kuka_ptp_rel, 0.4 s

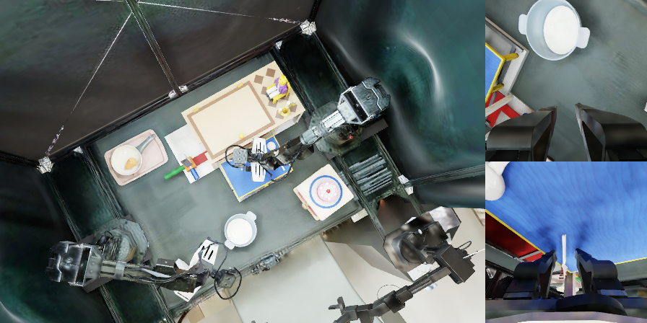R joints 2 -4 40 -37 32 62, 49 -91 104, 30 44 -84, -85 52 -3, 26. L joints -39 -5 14 20 76 12, -152 158 211, 20 -28 -94, -53 77 -34, 17. Camera -109 9 1459, 12 -7 -99, -48 -88 0

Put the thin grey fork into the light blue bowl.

R: PTP_REL {A1 -0.22, A2 -0.96, A3 0.85, A4 0.34, A5 -0.19, A6 -0.46}
R: GRIP(16.3)
L: GRIP(17.5)
